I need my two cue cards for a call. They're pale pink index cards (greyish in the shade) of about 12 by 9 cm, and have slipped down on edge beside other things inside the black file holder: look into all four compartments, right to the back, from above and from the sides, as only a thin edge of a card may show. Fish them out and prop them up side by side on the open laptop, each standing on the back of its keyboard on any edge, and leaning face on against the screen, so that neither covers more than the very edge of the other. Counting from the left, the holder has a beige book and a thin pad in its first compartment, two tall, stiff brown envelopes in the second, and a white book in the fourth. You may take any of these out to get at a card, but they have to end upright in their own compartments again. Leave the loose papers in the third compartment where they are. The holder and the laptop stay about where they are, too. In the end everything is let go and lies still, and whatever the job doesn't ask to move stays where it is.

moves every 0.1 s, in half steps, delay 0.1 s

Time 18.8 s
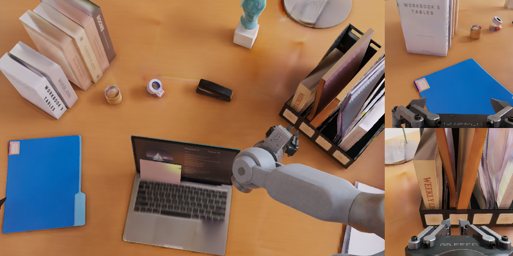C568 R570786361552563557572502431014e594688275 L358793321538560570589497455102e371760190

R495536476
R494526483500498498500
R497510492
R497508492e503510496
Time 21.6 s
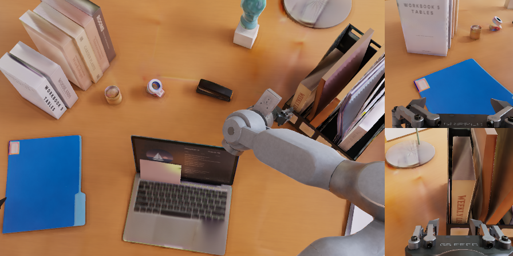C568 R564780381551567555573501432049e586685287 L358793321538560570589497455102e371760190

R515530504504500497462
R527564503505500493474
R535582506509500489492
R539588505507500489500
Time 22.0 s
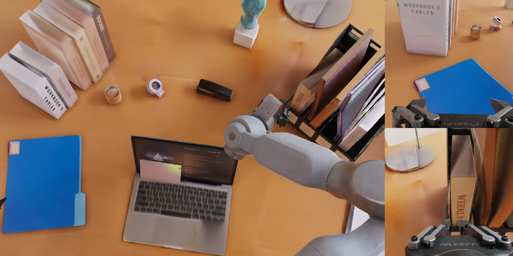C568 R568787383553562558573502432013e585689289 L358793321538560570589497455102e371760190

R539576509507500491500
R537544517503502496500
R531524522
R521502525
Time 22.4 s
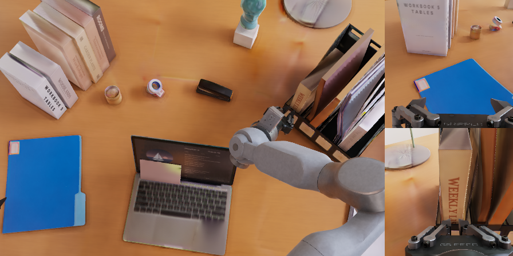C568 R575799386556557560573501432013e583697292 L358793321538560570589497455102e371760190

R514500516
R509502509
R507502507
R504500503
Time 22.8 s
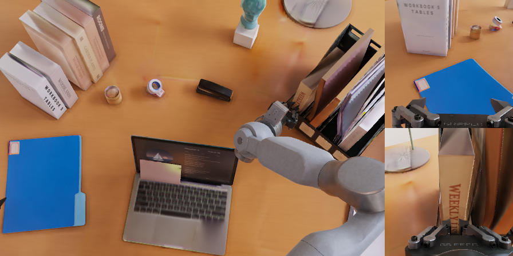C568 R578799389556557560573501432013e583697292 L358793321538560570589497455102e371760190

R502500502
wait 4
R504502503
R507502507
R509500509
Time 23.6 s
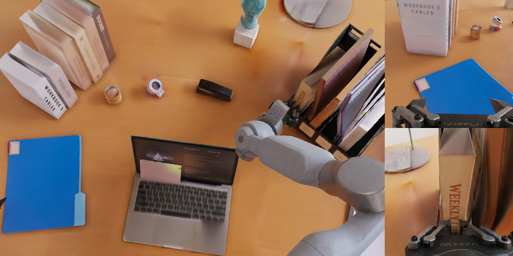C568 R578799390556557560573501432012e583698292 L358793321538560570589497455102e371760190

R507500505
R507500505
R507500507
R509500509
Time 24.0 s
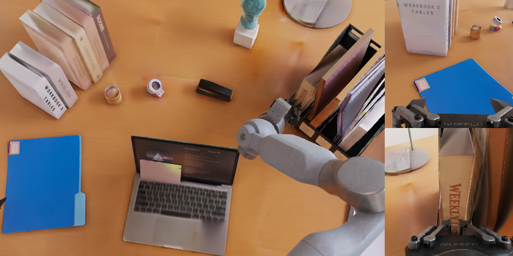C568 R580799392556557560573501432012e583698292 L358793321538560570589497455102e371760190

R507500505
R507500505
R507500507
R509500509
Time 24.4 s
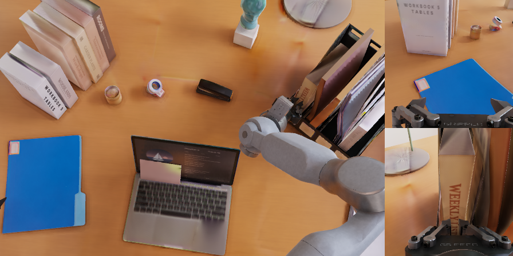C568 R581799393556557560573501432012e583698292 L358793321538560570589497455102e371760190

R507500505
R507500505
R507500507
R509500509
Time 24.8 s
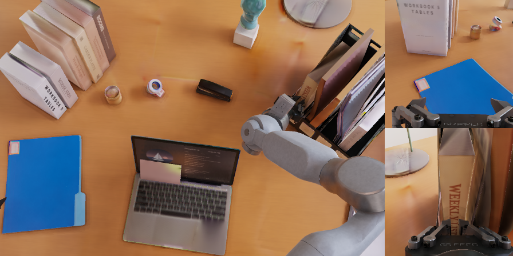C568 R583799394556557560573501432012e583698292 L358793321538560570589497455102e371760190

R507500505
R505500505e493492507
R505502507e493490507
R509498511
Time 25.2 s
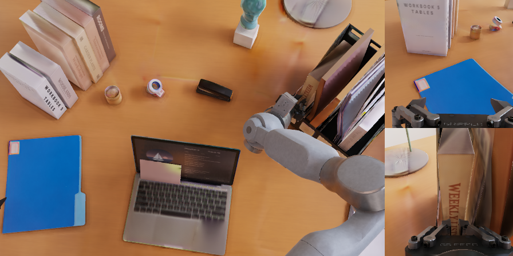C568 R584800396556558560573501432012e582698293 L358793321538560570589497455102e371760190

R509498507
R507498505
R507500507
R509500509
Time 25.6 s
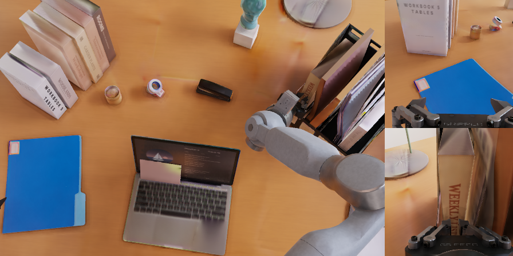C568 R585799397556557560573501432012e582698293 L358793321538560570589497455102e371760190

R507500505
hold
hold
hold
